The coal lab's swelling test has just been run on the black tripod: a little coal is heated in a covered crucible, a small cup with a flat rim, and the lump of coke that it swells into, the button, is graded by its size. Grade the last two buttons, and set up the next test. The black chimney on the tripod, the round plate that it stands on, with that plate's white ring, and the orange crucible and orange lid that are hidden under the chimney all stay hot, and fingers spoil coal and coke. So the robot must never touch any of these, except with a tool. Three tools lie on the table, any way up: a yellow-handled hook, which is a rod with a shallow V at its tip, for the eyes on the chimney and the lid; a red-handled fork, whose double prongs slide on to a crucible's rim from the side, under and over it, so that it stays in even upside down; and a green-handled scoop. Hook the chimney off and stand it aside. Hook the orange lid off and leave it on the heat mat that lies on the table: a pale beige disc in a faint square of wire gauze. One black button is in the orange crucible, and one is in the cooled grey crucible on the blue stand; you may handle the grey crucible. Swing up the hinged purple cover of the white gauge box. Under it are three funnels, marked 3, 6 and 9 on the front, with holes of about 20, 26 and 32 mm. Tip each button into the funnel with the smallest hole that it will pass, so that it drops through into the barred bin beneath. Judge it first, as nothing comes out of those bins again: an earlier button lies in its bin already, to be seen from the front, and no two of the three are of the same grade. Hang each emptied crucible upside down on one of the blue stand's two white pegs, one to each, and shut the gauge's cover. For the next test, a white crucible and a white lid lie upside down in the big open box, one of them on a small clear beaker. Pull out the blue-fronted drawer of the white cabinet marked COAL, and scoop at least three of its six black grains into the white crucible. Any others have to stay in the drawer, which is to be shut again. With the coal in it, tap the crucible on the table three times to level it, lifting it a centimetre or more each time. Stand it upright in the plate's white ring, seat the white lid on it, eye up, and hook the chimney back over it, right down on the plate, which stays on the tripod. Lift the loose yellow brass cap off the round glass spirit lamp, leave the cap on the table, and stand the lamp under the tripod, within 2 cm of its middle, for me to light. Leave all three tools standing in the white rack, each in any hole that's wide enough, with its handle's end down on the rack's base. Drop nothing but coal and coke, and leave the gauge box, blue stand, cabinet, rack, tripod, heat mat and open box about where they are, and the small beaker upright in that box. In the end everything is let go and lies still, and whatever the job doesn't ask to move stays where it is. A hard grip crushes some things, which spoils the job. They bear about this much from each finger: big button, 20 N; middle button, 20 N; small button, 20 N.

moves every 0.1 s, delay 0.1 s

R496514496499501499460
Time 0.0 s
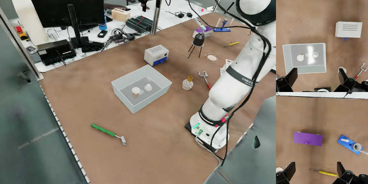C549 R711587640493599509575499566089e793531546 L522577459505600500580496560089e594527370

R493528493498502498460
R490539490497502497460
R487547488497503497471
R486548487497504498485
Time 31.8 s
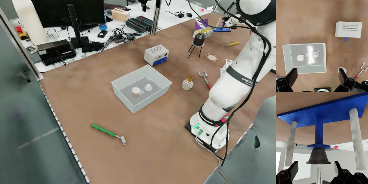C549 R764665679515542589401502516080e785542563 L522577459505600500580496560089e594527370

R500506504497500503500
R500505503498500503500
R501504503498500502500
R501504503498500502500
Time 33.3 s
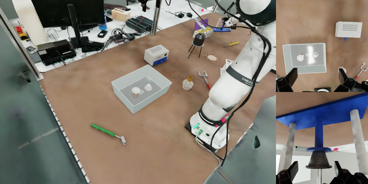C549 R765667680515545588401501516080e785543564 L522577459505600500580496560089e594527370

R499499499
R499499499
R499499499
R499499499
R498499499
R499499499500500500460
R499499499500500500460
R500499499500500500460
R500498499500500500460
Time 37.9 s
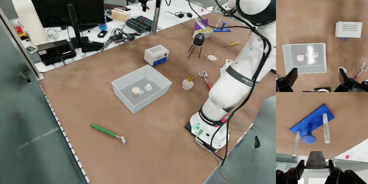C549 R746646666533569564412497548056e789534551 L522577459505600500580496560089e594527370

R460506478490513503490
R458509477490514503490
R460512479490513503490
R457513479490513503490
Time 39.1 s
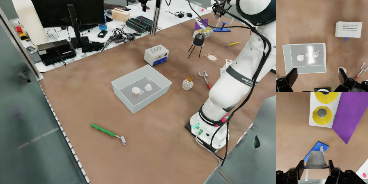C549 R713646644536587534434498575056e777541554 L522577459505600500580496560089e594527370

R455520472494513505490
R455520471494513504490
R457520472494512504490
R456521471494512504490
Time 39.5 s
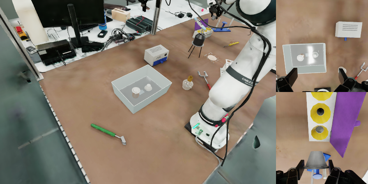C549 R704648637534590528440498580056e773544555 L522577459505600500580496560089e594527370

R454522470494512504490
R457522471495512504490
R456522470495512504490
R455523468495512504490
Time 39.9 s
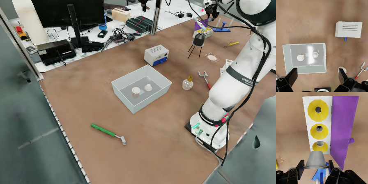C549 R692651629531593522448497585056e767549556 L522577459505600500580496560089e594527370

R458522469494511504490
R456523468494511504490
R457523469494511503490
R459522470495511503490
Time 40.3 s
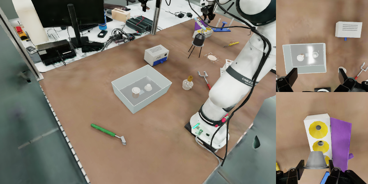C549 R682653623527595517454497589056e763553556 L522577459505600500580496560089e594527370

R468520476496509502490
R473523479496508501490
R478524481496507501490
R480525482496507501490
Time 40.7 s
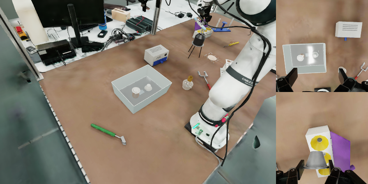C549 R674656618525596514460497592056e759558557 L522577459505600500580496560089e594527370

R482524483496506500490
R484522485496506500490
R486521487497505500490
R489522488497504500490
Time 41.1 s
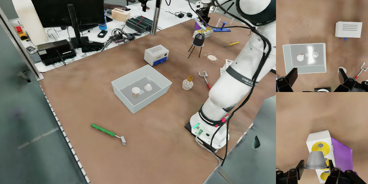C549 R671659616524596512462498593056e757560557 L522577459505600500580496560089e594527370

R491522489497504499490
R492523489497503499490
R491523489497503500490
R491521490497503500490
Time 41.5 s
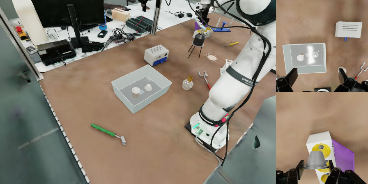C549 R672661616525596511463499593056e756561557 L522577459505600500580496560089e594527370

R490518490498503500490
R491516490498503500490
R490515490498503500490
R490515490498503500490
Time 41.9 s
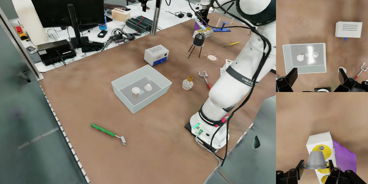C549 R671662615525596511463499593056e756562558 L522577459505600500580496560089e594527370

R491515491498503500490
R491515491498503500490
R491515491498504500490
R491515491498504500490
R491515491498503500490
R491515491498503500490
R491515491498503500490
R491515491498503500490
R491515491498503500490
R491515491498503500490
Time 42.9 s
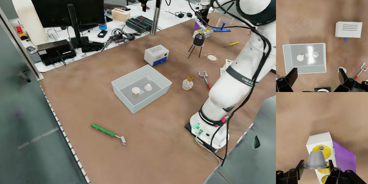C549 R671662615525596511463499593056e756562558 L522577459505600500580496560089e594527370

R492514492498503500490
R495510495
R498504499
hold
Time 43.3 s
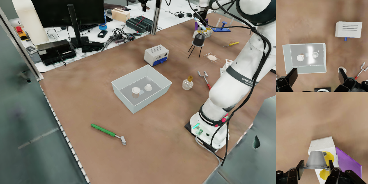C549 R669666613525596509465500594056e754565558 L522577459505600500580496560089e594527370

R502497501
R502497501
R503498500
R504498500
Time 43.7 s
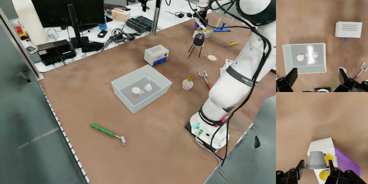C549 R668666613524597509465500594056e754565558 L522577459505600500580496560089e594527370

R504498500
R504498500
R504498500
R504498500
R504498500
R504498500
R503498499
R502498499
R501498499
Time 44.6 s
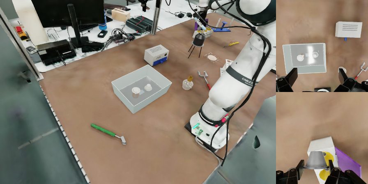C549 R669666613525596509466500594056e754565558 L522577459505600500580496560089e594527370

R501498500
R501498500
R501498500
hold
R501499501498499505490
R501500501496499510490
R501501503495499515490
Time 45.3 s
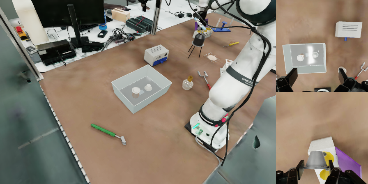C549 R668666613522597508467500594056e755564558 L522577459505600500580496560089e594527370

R506501504493498517490
R509500502493498517490
R510499498492497517490
R509500496493497517490
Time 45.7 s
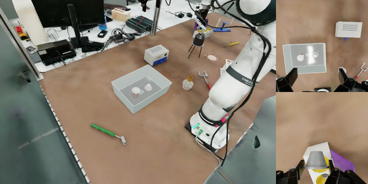C549 R667667616508600503468500595056e760560560 L522577459505600500580496560089e594527370

R508500494493496518490
R507501494493496518490
R507501495494496518490
R507500496494497518490
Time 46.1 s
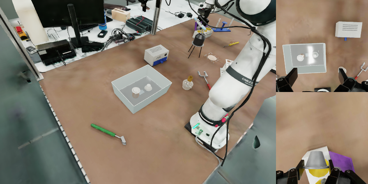C549 R667667617491600496468501595056e767555563 L522577459505600500580496560089e594527370

R507499496494497518490
R507497495494497518490
R507496495495497518490
R506495496495497518490
